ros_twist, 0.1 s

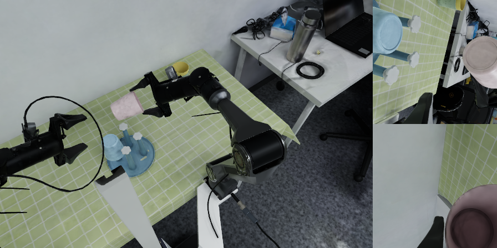R 286 -193 280, 61 61 -51, -61 -5 -79, 75. L 275 6 293, 24 -88 -41, 22 -37 90, 90. Camera -208 -3 878, 46 -34 -82, -59 -81 0

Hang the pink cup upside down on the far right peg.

right_twist: {linear: {x: -0.040, y: 0.056, z: 0.007}, angular: {x: 0.21, y: -0.04, z: -0.05}}
right_gripper: {position: 0.063}
left_twist: {linear: {x: -0.008, y: -0.017, z: 0.011}, angular: {x: -0.16, y: 0.19, z: 0.09}}
left_gripper: {position: 0.090}
